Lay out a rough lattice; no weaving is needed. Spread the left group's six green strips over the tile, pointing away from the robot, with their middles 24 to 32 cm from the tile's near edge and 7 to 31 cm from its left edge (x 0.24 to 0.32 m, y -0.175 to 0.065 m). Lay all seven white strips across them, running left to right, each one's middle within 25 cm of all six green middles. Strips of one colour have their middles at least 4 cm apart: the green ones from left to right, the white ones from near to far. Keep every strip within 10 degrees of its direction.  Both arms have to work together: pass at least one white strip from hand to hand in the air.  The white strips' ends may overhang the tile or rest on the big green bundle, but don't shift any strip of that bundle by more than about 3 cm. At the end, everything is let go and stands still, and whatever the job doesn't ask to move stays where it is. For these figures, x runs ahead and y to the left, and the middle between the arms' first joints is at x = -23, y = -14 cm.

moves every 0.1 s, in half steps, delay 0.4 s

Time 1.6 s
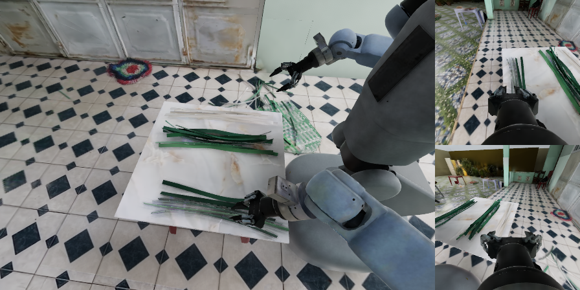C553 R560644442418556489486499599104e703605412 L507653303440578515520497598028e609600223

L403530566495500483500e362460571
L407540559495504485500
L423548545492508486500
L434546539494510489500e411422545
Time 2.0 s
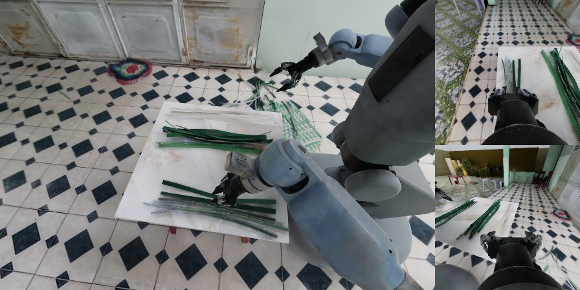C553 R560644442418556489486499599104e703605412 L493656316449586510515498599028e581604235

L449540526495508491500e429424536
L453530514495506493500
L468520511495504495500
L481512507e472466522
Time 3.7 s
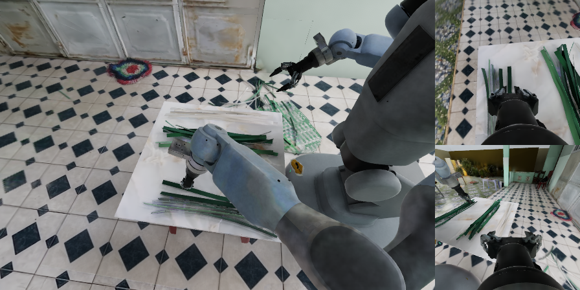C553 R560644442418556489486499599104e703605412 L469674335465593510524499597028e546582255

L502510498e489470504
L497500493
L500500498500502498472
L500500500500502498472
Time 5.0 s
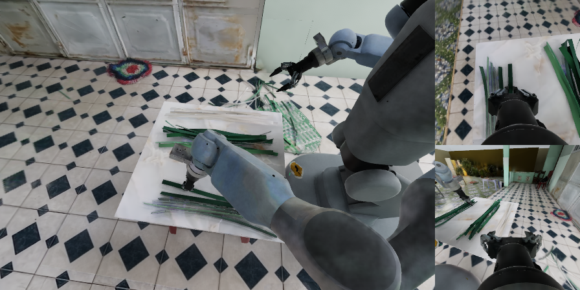C553 R560644442418556489486499599104e703605412 L470679334465593509524499597015e544577257

L494472497
L499488496
L498496498
hold
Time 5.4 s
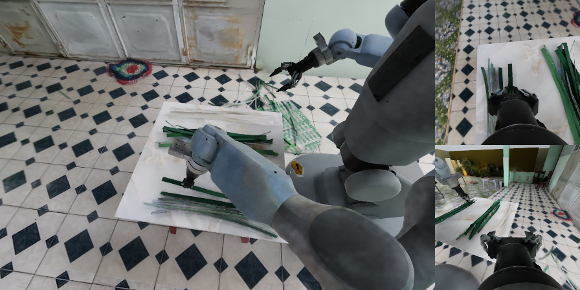C553 R560644442418556489486499599104e703605412 L470673335465593510524499597015e543573256

hold
L500500510
L498500522
L495500554500496500490
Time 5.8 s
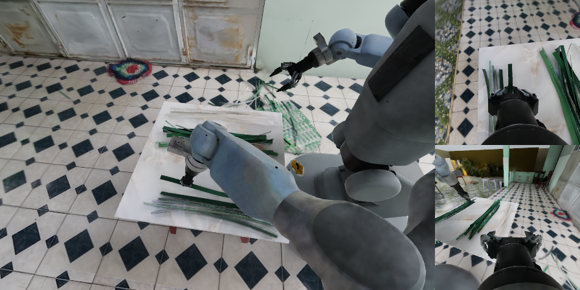C553 R560644442418556489486499599104e703605412 L469671335465593510524499597015e542570257

L493500576e470494568
L493498598502496500490e467498584
L488496593500494500490
L487498587500494500490
L488500579500494500490
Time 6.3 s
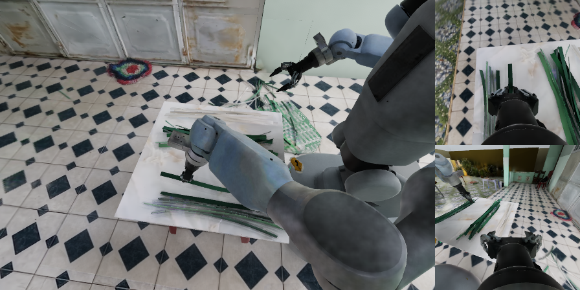C553 R560644442418556489486499599104e703605412 L469671341465593509523499597015e540570262

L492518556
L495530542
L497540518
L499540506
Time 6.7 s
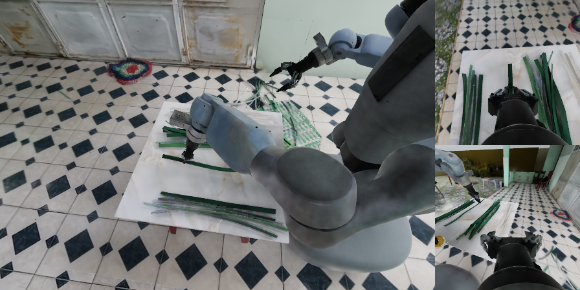C553 R560644442418556489486499599104e703605412 L468670360465593508520499598015e535571278

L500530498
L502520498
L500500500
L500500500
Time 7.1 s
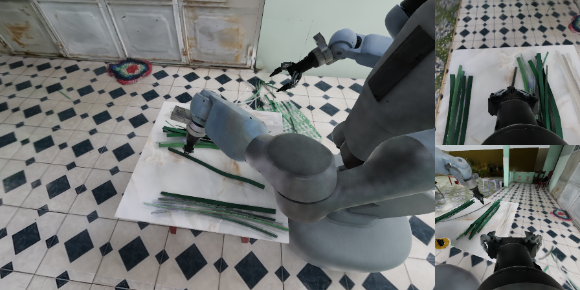C553 R560644442418556489486499599104e703605412 L467675367465593507518499598000e534574286

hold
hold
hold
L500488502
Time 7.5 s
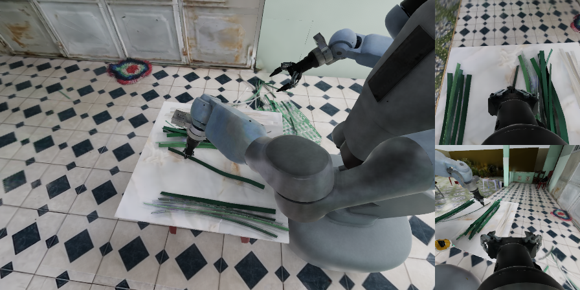C553 R560644442418556489486499599104e703605412 L467678367465593507518499598000e534575287

L500478502
L500458502500504500500
L498448502500506500500
L499456504502518502530
L503474509502530502530
L506492503500532500524
L504500503500532500507e495462493
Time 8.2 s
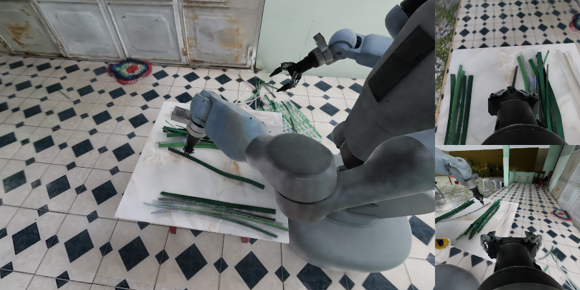C553 R560644442418556489486499599104e703605412 L467674367466594507520500598000e534573286

L502502500500526502500e494458499
L497500493497522504500
L500504498498514500500
L501508496e496474511
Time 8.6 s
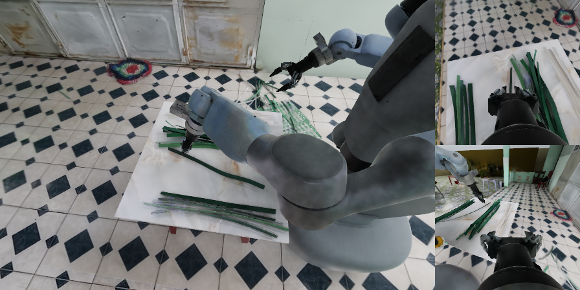C553 R560644442418556489486499599104e703605412 L468669369468593516539498592029e534569282

L496504497e496474511
L496498497
hold
hold
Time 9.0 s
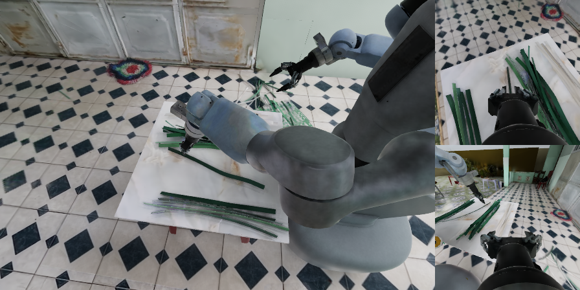C553 R560644442418556489486499599104e703605412 L469670369470593519551498586029e533564282

hold
L511498494504500499495
L522498488509498495495
L551494466517494487500
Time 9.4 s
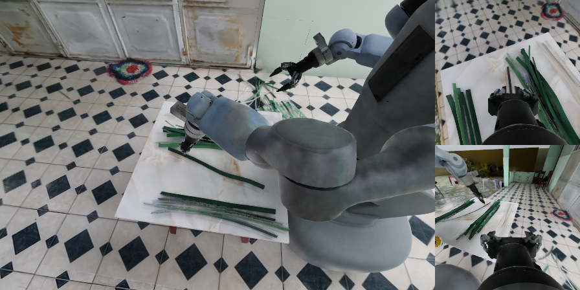C553 R560644442418556489486499599104e703605412 L469670369470593519551499586029e533561283

L575488456526490480500e524474407
L595486441533488475500e539474379
L609488432533488471500
L616498429534486469500
L617504435536486470500
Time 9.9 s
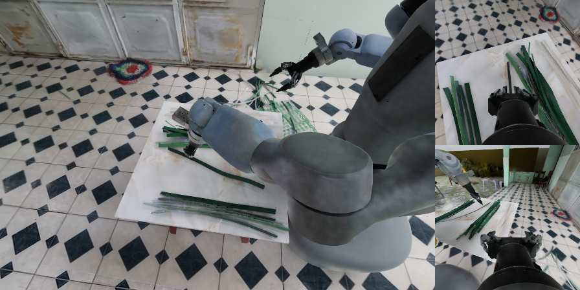C553 R560644442418556489486499599104e703605412 L476669365475593527547488587025e535560273

L608510442533488473500
L593516443526488476500
L576514458522492481500
L561514466517494485500
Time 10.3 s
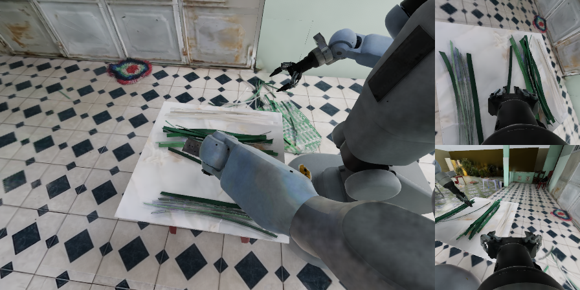C553 R560644442418556489486499599104e703605412 L496667352489587548534458584025e546558249

L543510477510496488500
L527508482505496493500
L513502494e503488496
L509504495e498488502
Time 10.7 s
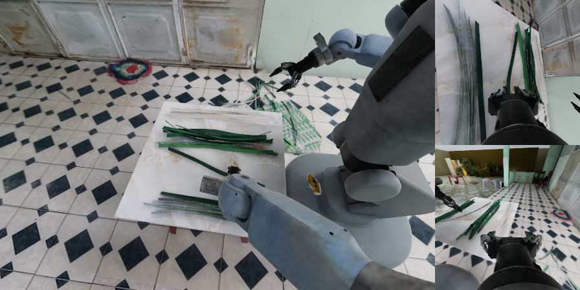C553 R560644442418556489486499599104e703605412 L512668343497578563520439576025e559561233

hold
hold
hold
hold
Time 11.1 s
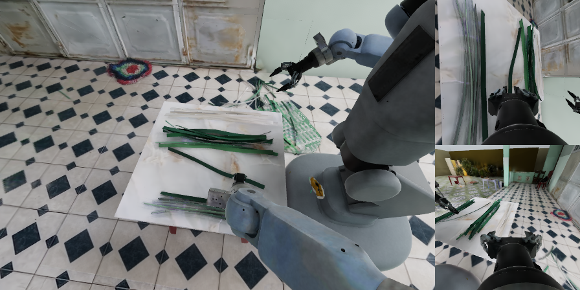C553 R560644442418556489486499599104e703605412 L517669340499575566515435575025e563561230

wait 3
L505508509
L509518516
L519526520
L521528518
L516522513e483498515
L511516506e485494514
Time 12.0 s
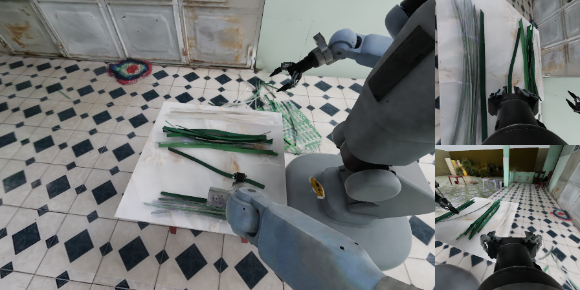C553 R560644442418556489486499599104e703605412 L517670341498575566516435574025e562561231

L504508501
hold
L500500500500500500475
L498500500500500500475
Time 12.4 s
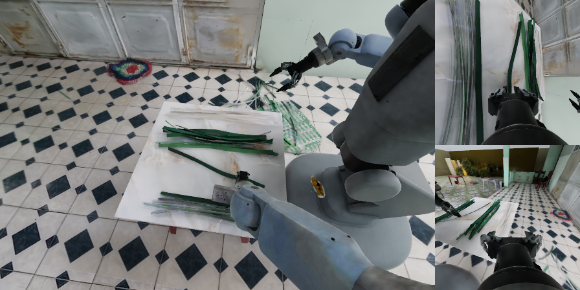C553 R560644442418556489486499599104e703605412 L520674345499575566516435574025e559562233

L498500500500500500485
L498500500500500500486
L498500498500500500486
hold
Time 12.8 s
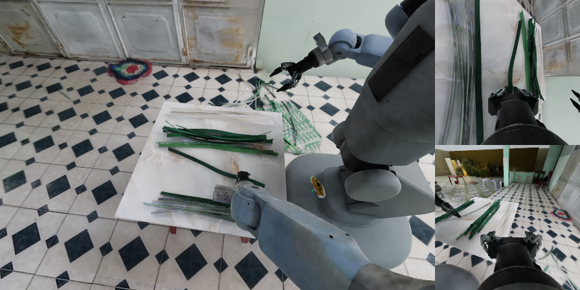C553 R560644442418556489486499599104e703605412 L520675345499575566516435574015e558562234

L500492498
L500482498
L500466500
L500456500
L498462502
L500474502
L502488502e498484502
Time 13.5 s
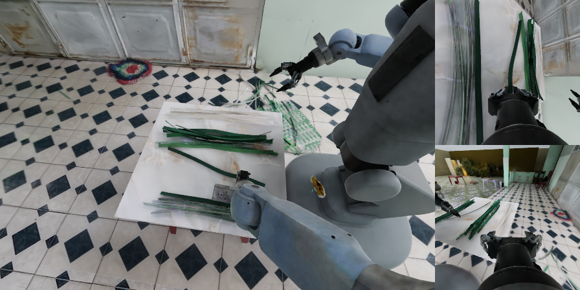C553 R560644442418556489486499599104e703605412 L520673344499575566516435575015e559561233

L500494500e495488503
hold
hold
hold
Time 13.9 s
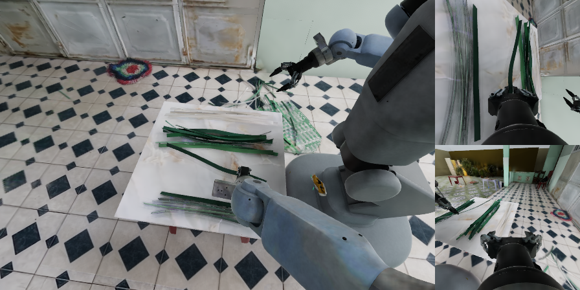C553 R560644442418556489486499599104e703605412 L520667344499575566516435574015e561558232

L503500505496498501490
L503500509491496503490
L507500519481494507490
L508502526472490511490
L516498537467488515490
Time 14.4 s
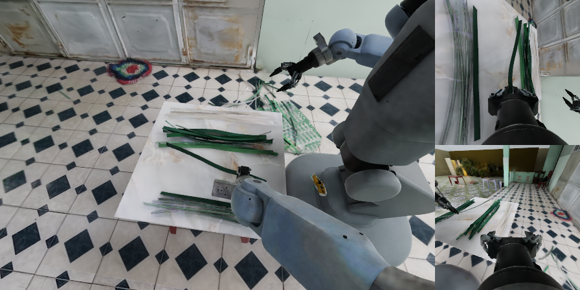C553 R560644442418556489486499599104e703605412 L520667344498576565516436575015e560556232

L517498542463486516490
L519496544461488516490
L517496544461488516490e432524600
L514498539465488514490e442540598
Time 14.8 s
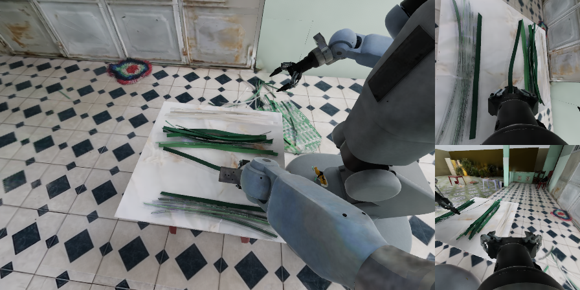C553 R560644442418556489486499599104e703605412 L519668346488585551512451586015e555554237

L517502542470488511490
L513506533474490510490
L505508527478490508490e473538587
L504522515483492507490e485548562
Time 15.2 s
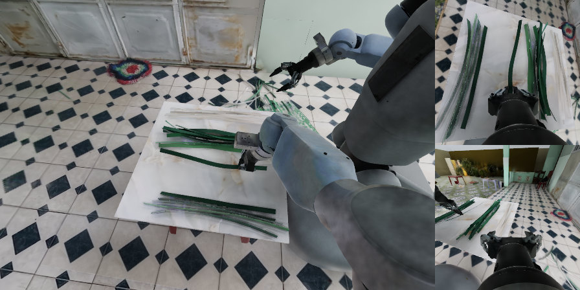C553 R560644442418556489486499599104e703605412 L520669352473594521506480598015e542555255

L505532517487494504490
L505540507494496501490
L500544502
L501536496
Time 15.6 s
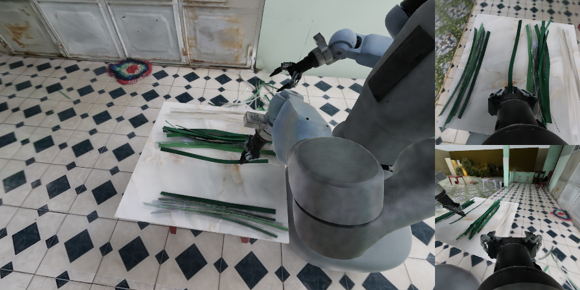C553 R560644442418556489486499599104e703605412 L522670357465594501499498600015e535560273

L502524498e504526503
L502512500e502520498
L502506498
L498500498500500500514
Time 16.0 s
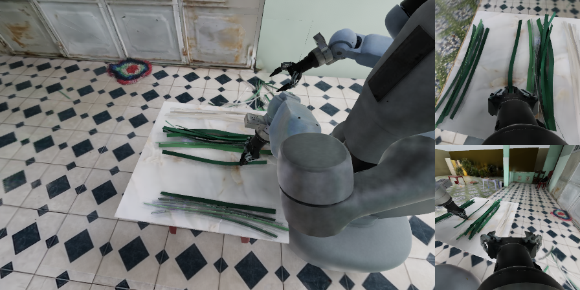C553 R560644442418556489486499599104e703605412 L522677359464593497497502600015e534566280

L498500498500500500510
L498500500500500500508
hold
hold
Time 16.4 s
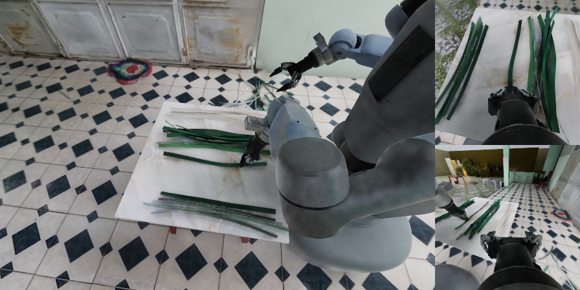C553 R560644442418556489486499599104e703605412 L523679359464593497497502600015e534569280

hold
hold
hold
hold
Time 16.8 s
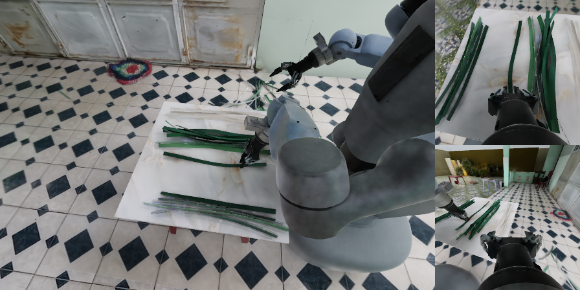C553 R560644442418556489486499599104e703605412 L523679359464593497498502600024e534568280

hold
L500488498
L500474498
L501456492
L503446484
L505464448502508500500
L510484419502514500500
L516498385500514500500
L521498378502516500500e569482362
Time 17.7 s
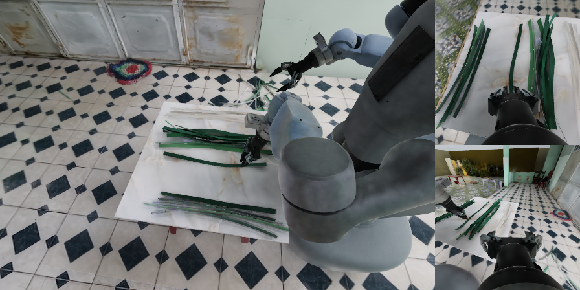C553 R560644442418556489486499599104e703605412 L523674357465593497497502600024e535566276

L520500384502514498500e581488364
L522502398502512498500
L518500420502510498500
L515498436500508498500
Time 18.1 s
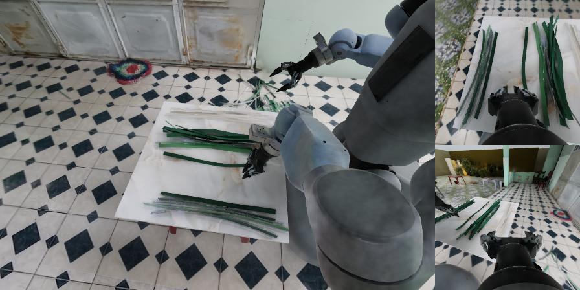C553 R560644442418556489486499599104e703605412 L523670339463593501506501600024e541560258

L507496459
L506498475e534504469
L503498492e519508483
L504500501
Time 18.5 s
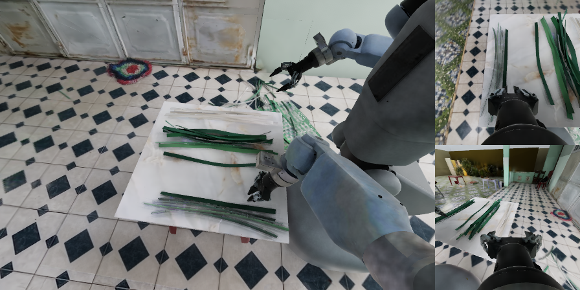C553 R560644442418556489486499599104e703605412 L526671320464593506515500599024e556558236

L504498503
L504500503
hold
hold
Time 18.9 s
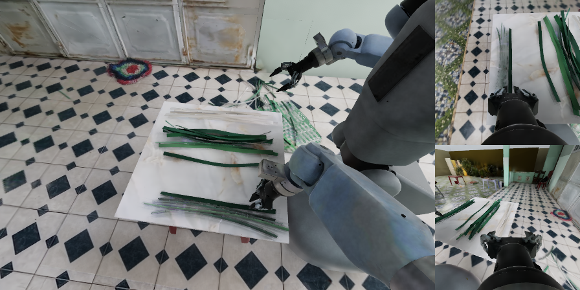C553 R560644442418556489486499599104e703605412 L527671315464593506516500599024e562558230

hold
L502508500
L502516500
L504530499
L503538496
L505536495
L505530495
L503520496
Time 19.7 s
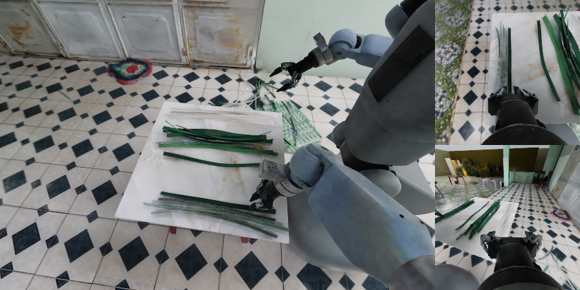C553 R560644442418556489486499599104e703605412 L527672316464593507516499599024e561559231

L502514498e505512497
L500508500e505510497
L500504498
L499502496500500500477
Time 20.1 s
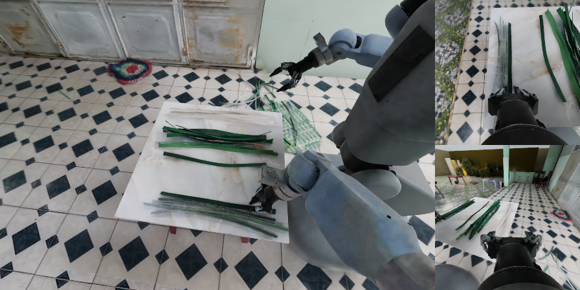C553 R560644442418556489486499599104e703605412 L528678315464593506516499599024e560561232

L499502496500500500477
L499502496500500500486
L499502496500500500486
L499502496500500500486
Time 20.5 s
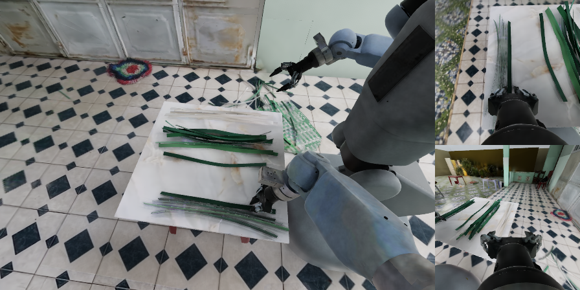C553 R560644442418556489486499599104e703605412 L528679316464593507517499599019e560563232

L500492498
L500482498
L500466500
L497454504
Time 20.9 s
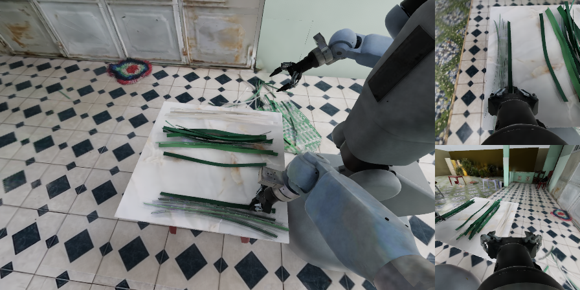C553 R560644442418556489486499599104e703605412 L528679315464593507517499599015e561562232

L495460505
L495470505
L497484504
L497492504
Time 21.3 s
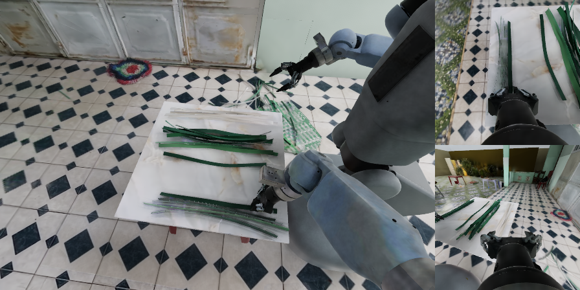C553 R560644442418556489486499599104e703605412 L529676314465594506516500599015e562561230

L499496504
L499496504
L499496504
L499496504
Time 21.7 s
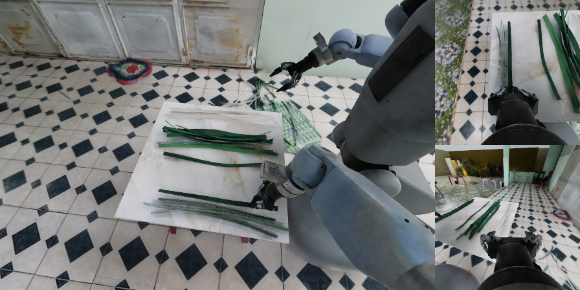C553 R560644442418556489486499599104e703605412 L528672315465593506517500599015e563559229

L498496502
hold
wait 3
L500500512
L500500522
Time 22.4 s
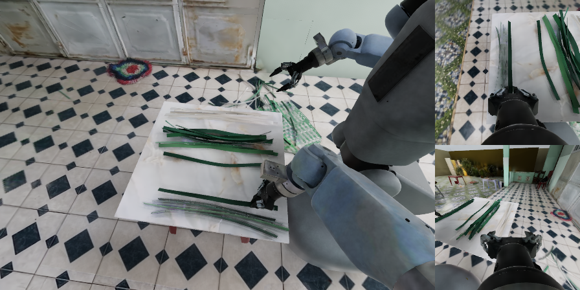C553 R560644442418556489486499599104e703605412 L528671315464593507517499599015e563559230

L501502553500498500490
L502504571
L503502600500498500490
L501502610500496500490e428548597
L499502620500498500490e435552606
L502504618502496498490
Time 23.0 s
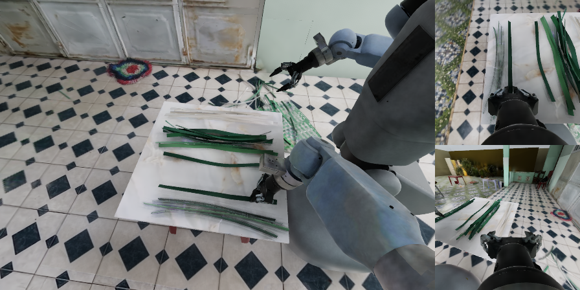C553 R560644442418556489486499599104e703605412 L528671322464593506515499599015e557561236

L499504609502496498490
L499504601500496500490
L499502587
L500502579500496500490e474498591
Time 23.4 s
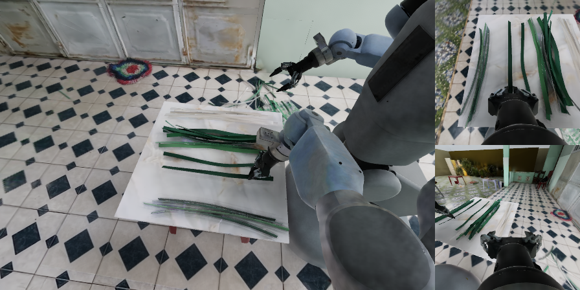C553 R560644442418556489486499599104e703605412 L529670344464593505513500599015e543568255

L498518557e481494572
L492528543
L497538516
L501540506
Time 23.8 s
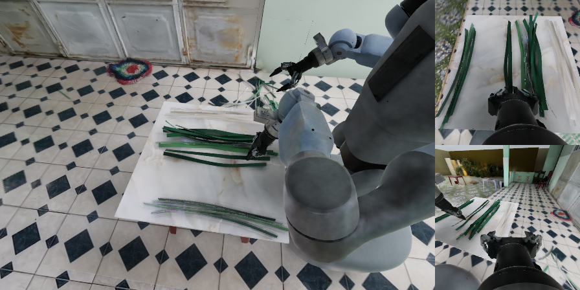C553 R560644442418556489486499599104e703605412 L529671363465593505510499599015e536573274

L502532498
L502522498e498496512
L500512500e496490510
L496504499
